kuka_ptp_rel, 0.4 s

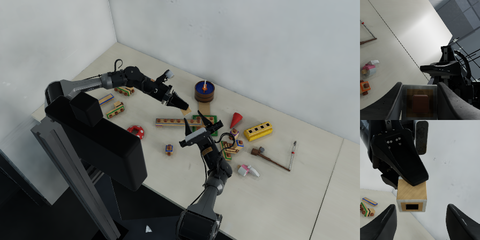R joints 11 56 -22 -55 -58 24, 229 -99 339, 57 81 15, 73 -58 37, 48. L joints -33 83 -71 -71 47 34, 250 -51 356, 16 -93 -33, -62 -35 70, 31. Camera -346 -411 1176, 51 33 -79, 53 -85 -1

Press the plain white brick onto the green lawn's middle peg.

R: PTP_REL {A1 -3.29, A2 -1.63, A3 -3.33, A4 2.93, A5 8.26, A6 0.20}
R: GRIP(58.3)
L: PTP_REL {A1 -0.43, A2 10.29, A3 -9.92, A4 10.10, A5 0.60, A6 -0.50}
L: GRIP(0.0)
